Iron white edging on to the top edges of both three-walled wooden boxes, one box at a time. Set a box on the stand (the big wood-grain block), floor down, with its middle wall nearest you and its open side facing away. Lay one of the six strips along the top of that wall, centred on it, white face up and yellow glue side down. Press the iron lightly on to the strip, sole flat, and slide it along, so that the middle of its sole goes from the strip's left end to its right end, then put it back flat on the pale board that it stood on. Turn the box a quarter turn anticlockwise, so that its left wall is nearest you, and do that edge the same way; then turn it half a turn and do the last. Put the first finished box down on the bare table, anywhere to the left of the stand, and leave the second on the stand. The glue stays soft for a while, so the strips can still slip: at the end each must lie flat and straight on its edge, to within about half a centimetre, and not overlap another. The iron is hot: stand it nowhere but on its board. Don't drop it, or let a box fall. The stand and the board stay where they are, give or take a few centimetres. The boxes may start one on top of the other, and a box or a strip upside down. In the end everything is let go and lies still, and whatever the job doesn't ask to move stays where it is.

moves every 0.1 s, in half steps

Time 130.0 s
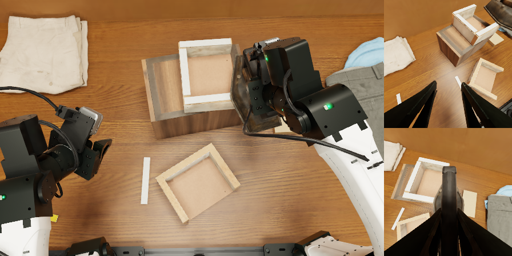C570 R536654332487579560596496526026 L451664306534571562588500452046

R493504498497492503490
R491502498497492503490
R491502498497494503490
R491502498
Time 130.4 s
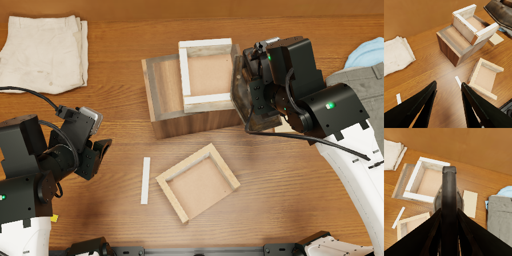C570 R536654332485579560596496528026 L451664306534571562588500452046

R491502498
R493502498
R492456502503498503490 L519474522502494501500
R491410505510498506490 L537448544507488502500
R521384500517502508490 L562436574504478501500
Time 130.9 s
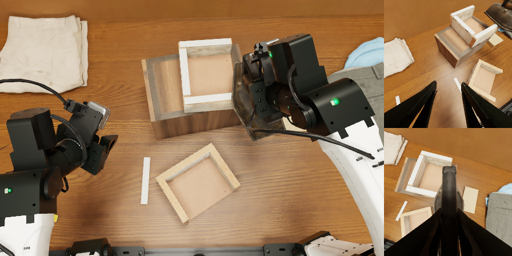C570 R536651329484582555595497531026 L456661310534571562587501451046

R549366503528508511490 L575436589500466500500
R583448516521518507490 L581448596493456498505
R608534528511526501490 L578454601491448498505
R610590538504528501490 L576460607494444500500
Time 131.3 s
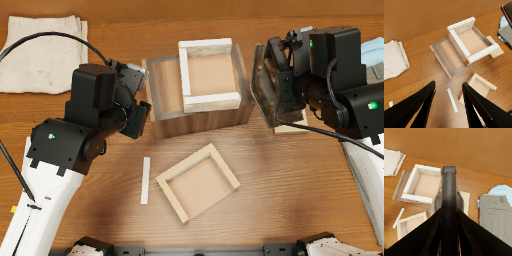C570 R550647332488577563598498522026 L473657325525577559592499462050

R602618538496526501490 L578458607498444499500
R589626535497522503490 L574482608498444499500
R577618539504518505490 L573502610499444498500
R560608535504514505490 L562522601499446498500
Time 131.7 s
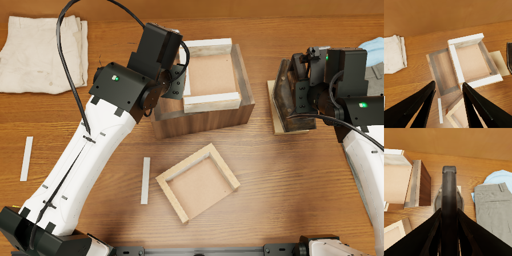C570 R566671338497579561600497509026 L488659342510581557599499484050

R549606526499512504490 L555534593501448498500
R528588517499508504490 L535544565500458500500
R511570511502504506490 L520550540499468502500
R501532510504502505490 L508524521501480502500
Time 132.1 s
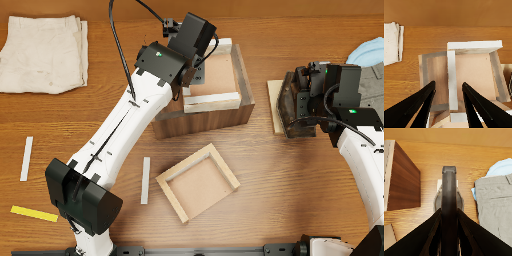C570 R571687339499581559600497505026 L493671352497585553600502503050

R497506513505502505490 L508496512506488500500
R500492516507504504490 L508480508510494499500
R500490516507504504490 L508476508510496499500
R500490515507504504490 L510478507508498500500
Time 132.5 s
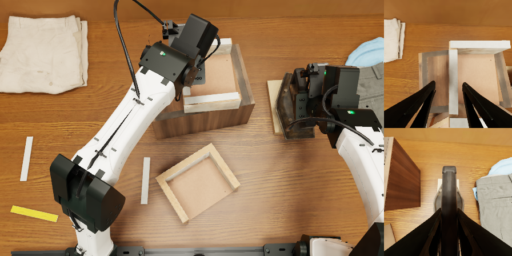C570 R571688339498581559600498506026 L493672352495585553600502507050

R502490514507504504490 L510478507508498500500
R501492512505504505490 L508484506506498500500
R502496506 L503494503
hold
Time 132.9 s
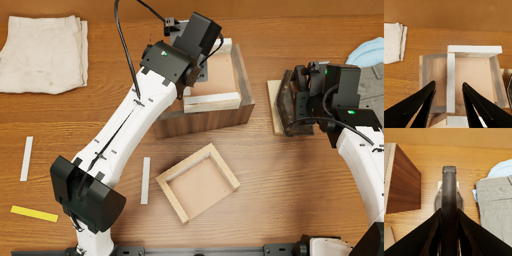C570 R571687340498579561600499505026 L494669353495583556600501507050

hold
R501498504
hold
hold
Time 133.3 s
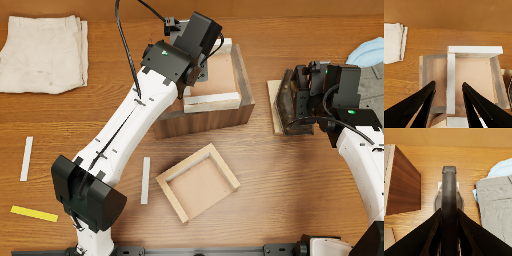C570 R571687341498579561600500504026 L494669353494583556600502508050

hold
hold
R498520501
R500542500
R499556496
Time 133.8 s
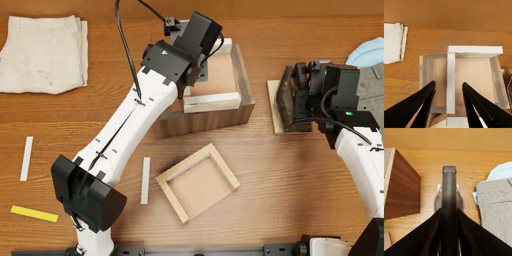C570 R571689343498577564600499504026 L494669353494583555600502508050

R499562488489500499490
R499558488487500499490
R500548494491500498490
R499540496
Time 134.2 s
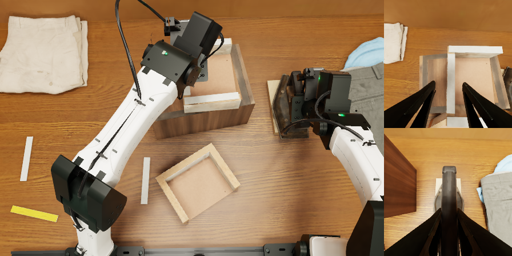C570 R571697342498580560600500504026 L494669353494583555600502508050

R498540494493500498490
R500532492493500498490
R499526488493500498490
R499526488493500498490
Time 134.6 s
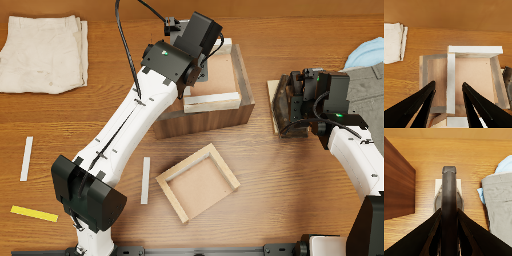C570 R571698343498579561600500504026 L494669353494583555600502508050

R499526488491498498490
R498526486491498498490
R499526488493498498490
R499526488493498498490
R498526486491500498490
R500524485491500498490
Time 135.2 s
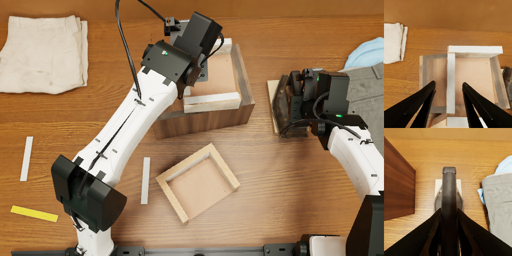C570 R571698343498579562600500504026 L494669353494583555600502508050

R503524487491500498490
R503524487491500498490
R501522487492500500490
R501522487492500500490
R500514492492500500529 L503520503
R501506496492500500529 L505538505
R501504496494500500522 L504560505498498501500
R501486504 L499574498
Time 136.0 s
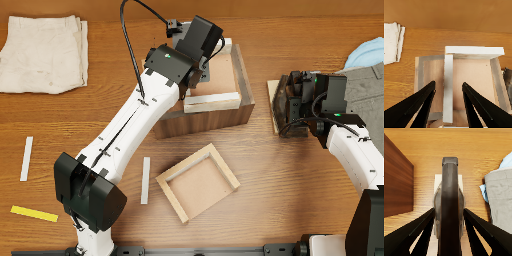C570 R571702342498582558600500504054 L495673355495582557600501508050

R502418514512500499500 L497566497
R502358522522500498500 L495558495
R503316520531500498500 L495540495
R505300511533502499500 L494528493
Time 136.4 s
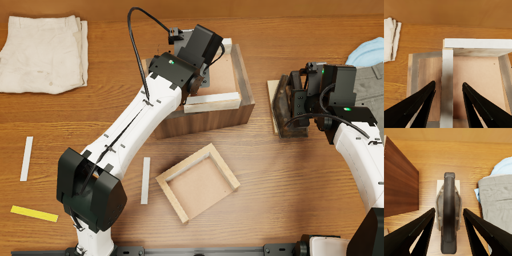C570 R571688342498580560600499505054 L495679355495582556600501508050

R506370498523502500500 L495520495
R502436501517502501500 L494520493
R502512491504502501500 L495518495
R500554484494502502500 L495518495
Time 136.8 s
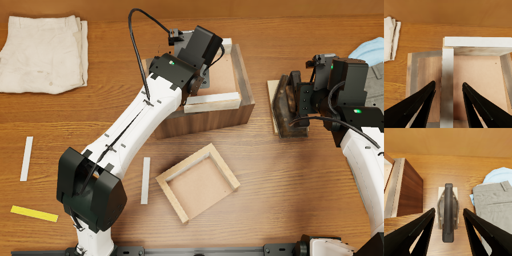C570 R571682341498576564600499505054 L495680355494583556600501508050

R500548479492502502500 L495512495
R500516492 L495508497
R500492500
R502488499
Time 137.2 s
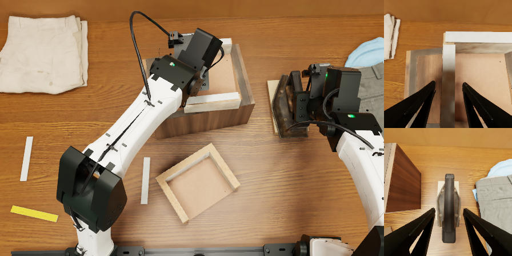C570 R571687340498578562600499505054 L495682354494583555600502508050

R502490499 L498496501
R502490499 L498496501
R502490499 L498496501
R502490499 L498496501
R502490499 L498496501
R502490499 L498496501
R502490499
R500492500 L498496501
hold
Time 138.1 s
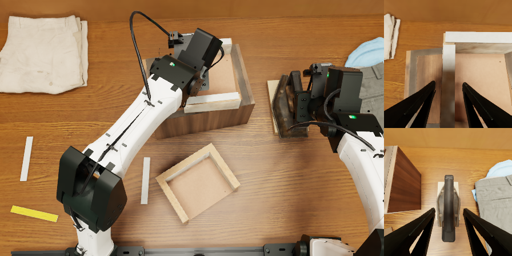C570 R571686340498578563600499504054 L495682354494583555600502508050

hold
hold
hold
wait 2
L500496500501500498460
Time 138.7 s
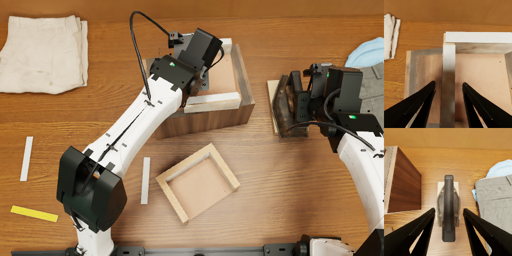C570 R571686339498578563600500504054 L495682354494583555600502508040

L500498500501500498460
L500498500502500499472
L501498498500500500483
L499498498500500500484
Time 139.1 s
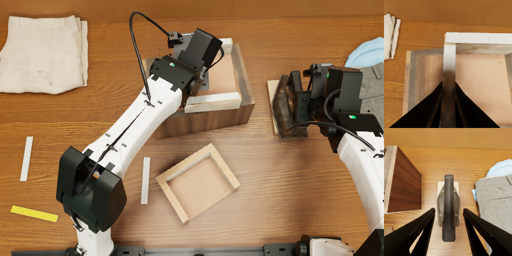C570 R571686339498578563600500504054 L495682354494583555600501509018

L500498500500500500484
L504454505505500496490
L508410512510500493490
L492378508514500492490
L480356512521500488490
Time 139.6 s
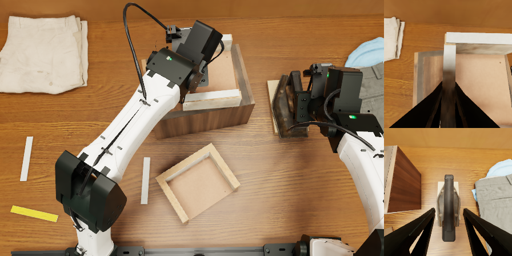C570 R571686339498578563600500504054 L494674353493584555600502509018

L431406490514500492490
L383444477507498496490
L353460471506496498490
L353466473
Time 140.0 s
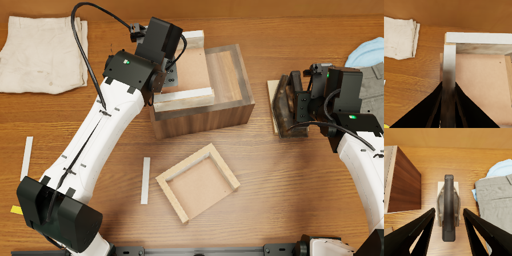C570 R571686339498578563600500504054 L473669349491583555599502514018

L364464476508504498490
L370460474507506496490
L373470476507506496490
L375486477507506496490
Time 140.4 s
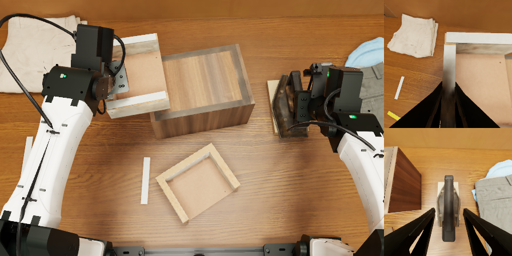C570 R571686340498578563600500504054 L447667344487583554598502520018

L388522478507504496490
L400552478507502496490
L422582480505502496490
L433598484503500495490
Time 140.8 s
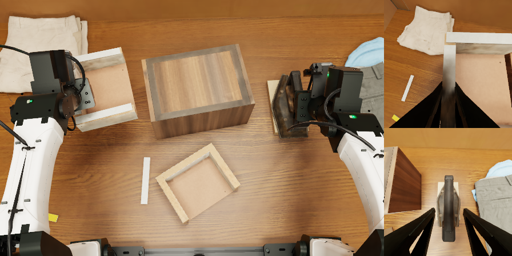C570 R571686340498578563600500504054 L427680339483582555596502526018

L440614486500498494490
L440626488498494492490
L445620490498494494490
L452618491498496492490
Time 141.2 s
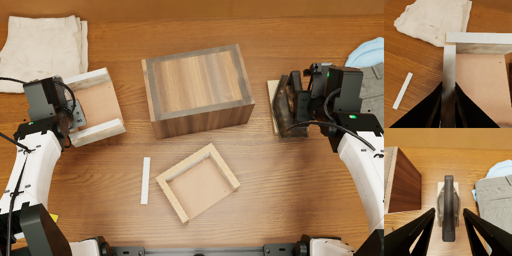C570 R571686340498578563600500504054 L415701336480582553594502534018

L474600495498500492490
L490582503500504494490
L505560509502506493490
L507548510502506493490
